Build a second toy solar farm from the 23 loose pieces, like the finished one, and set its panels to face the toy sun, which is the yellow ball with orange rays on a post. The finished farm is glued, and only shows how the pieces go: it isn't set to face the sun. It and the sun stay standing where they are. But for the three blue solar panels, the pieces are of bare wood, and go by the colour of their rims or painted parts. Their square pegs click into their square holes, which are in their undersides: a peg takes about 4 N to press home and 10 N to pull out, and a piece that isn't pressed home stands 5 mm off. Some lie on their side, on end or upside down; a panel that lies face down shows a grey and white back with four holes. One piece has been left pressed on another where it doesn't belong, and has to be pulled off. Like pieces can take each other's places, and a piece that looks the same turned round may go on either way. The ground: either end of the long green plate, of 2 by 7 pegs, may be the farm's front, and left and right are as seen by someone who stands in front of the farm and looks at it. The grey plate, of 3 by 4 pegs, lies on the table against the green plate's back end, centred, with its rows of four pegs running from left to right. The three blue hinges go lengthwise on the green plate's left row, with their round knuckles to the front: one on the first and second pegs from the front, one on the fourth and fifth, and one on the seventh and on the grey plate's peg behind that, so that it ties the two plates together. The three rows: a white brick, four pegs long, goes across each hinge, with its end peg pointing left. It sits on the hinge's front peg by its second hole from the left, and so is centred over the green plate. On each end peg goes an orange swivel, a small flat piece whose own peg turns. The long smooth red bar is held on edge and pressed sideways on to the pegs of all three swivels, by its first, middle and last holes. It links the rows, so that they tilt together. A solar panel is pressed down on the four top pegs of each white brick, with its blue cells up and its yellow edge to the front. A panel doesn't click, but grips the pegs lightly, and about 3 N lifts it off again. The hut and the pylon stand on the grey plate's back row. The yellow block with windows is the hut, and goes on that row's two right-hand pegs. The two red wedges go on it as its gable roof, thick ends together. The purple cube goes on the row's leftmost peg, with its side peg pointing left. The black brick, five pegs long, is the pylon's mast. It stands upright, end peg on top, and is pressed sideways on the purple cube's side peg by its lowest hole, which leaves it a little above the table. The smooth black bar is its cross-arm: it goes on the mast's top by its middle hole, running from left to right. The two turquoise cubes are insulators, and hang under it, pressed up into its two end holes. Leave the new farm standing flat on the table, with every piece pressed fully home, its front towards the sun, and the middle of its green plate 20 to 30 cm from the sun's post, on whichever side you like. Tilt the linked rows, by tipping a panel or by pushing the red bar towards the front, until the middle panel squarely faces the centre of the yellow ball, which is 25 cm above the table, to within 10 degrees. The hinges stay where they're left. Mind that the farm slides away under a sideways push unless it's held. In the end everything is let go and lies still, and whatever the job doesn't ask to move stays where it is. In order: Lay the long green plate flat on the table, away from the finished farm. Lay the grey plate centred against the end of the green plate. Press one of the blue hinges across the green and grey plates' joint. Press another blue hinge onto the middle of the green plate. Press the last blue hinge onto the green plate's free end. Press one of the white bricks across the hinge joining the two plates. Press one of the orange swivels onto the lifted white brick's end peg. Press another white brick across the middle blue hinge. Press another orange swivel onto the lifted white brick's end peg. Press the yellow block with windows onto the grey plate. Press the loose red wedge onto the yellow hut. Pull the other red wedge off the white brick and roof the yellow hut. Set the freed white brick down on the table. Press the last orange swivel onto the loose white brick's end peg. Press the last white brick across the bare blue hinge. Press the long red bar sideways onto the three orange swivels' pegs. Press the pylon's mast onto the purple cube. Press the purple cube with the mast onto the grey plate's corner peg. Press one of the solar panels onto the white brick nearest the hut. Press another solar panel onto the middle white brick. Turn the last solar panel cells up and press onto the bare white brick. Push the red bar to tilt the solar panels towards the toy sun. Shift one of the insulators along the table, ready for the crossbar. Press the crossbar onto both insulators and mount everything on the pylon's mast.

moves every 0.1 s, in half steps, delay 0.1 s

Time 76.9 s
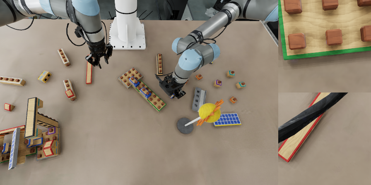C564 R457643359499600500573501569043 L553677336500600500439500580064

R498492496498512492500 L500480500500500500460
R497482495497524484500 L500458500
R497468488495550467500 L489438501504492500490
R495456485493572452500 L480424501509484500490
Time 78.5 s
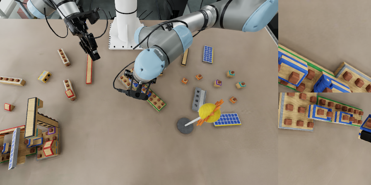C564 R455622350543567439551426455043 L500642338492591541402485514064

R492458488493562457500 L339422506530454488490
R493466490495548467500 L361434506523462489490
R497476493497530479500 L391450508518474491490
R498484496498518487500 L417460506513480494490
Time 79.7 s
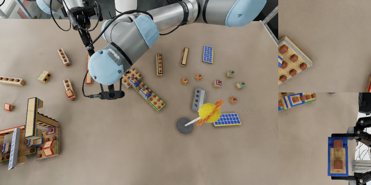C564 R454615348533555423514417447043 L472628338486584553401493485064

hold
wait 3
R516508497
R534514493
R566524484
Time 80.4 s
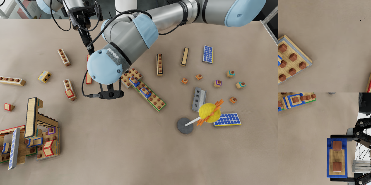C564 R454616348533555423514417447043 L472628339486584553401493486064

R591532477
R593534467
R588536458
R568536452
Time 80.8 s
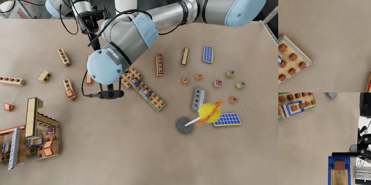C564 R463619346533555423515417447043 L472628339486584553401493486064

R551536449
R535532452
R526528457
R517520470
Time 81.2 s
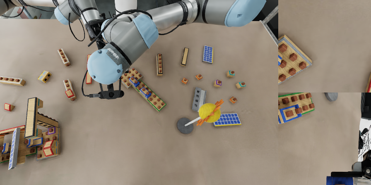C564 R470623341533555423515417447043 L472628339486584553401493486064

R510512480
R506506488
R501502493
R500502496
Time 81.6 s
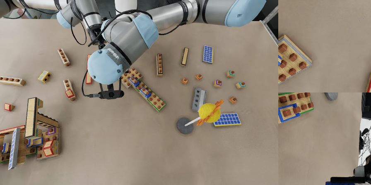C564 R472625338533555423515417447043 L472628339486584553401493486064

hold
R499500498499500498460
R500500500499500498460
R500500500499500498460
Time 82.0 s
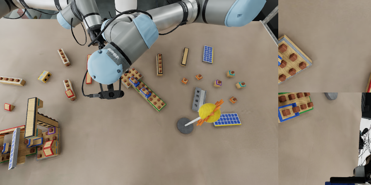C564 R472625337533555423514417447043 L472628339486584553401493486064

hold
R498500501500500500466
R498500501500500500469
R498500501500500500469
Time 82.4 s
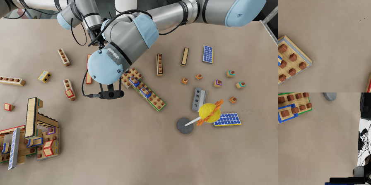C564 R472625337534554423514416447032 L472628339486584553401493486064

R498500501500500500469 L500500500500500500514
L500500500500500500511
L500500500500500500511
L500502500500500500511
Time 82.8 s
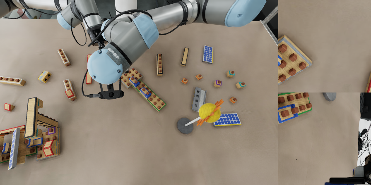C564 R472625337534554423514416447032 L472628339486584553401493486065

L503482488500500500508
L506462475
L507462477
L502466481
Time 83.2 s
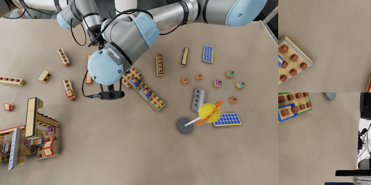C564 R472625337534554423514416447032 L472627337486584553401493486075

L507450472498500501475
L511430462498502501475
L542422467492510502475
L568420476487516502490
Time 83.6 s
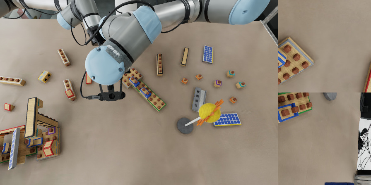C564 R472625337534554423514416447032 L474621334486584553401493486068

L619438503479526503489
L661458525475532503500
L696484548473536504500
L714502564470538503500
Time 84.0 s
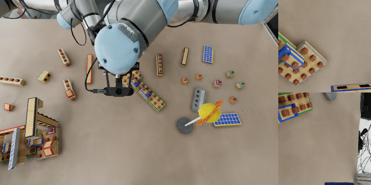C564 R472625337534554423514416447032 L486613333490587547401491495050

L724518575470538503500
L728530579470538503500
R520512495507504497490 L728540584470538503500
R540522490514508493490 L727546587470538503500
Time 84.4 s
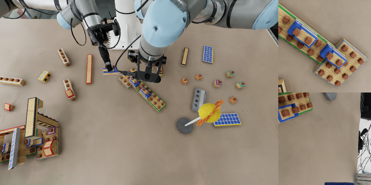C564 R472625337534554423514416447032 L512615341495593538401490512050

R581544479534518484490 L723554586471538505500
R615562467552530475490 L722560589471538505500
R651580459572548466490 L716568590471538505500
R677592453589562460490 L714572591471538505500
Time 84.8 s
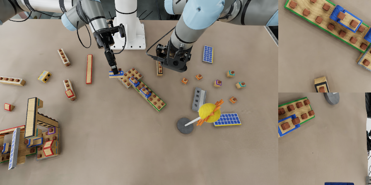C564 R480630336533561428505423436032 L539622351499596526405491528050

R685598452600578459490 L709580589470538503500
R688598453605590461490 L705586586470538503500
R670590457600594468490 L687592577472536502500
R652582461594594473490 L670594568473534504500
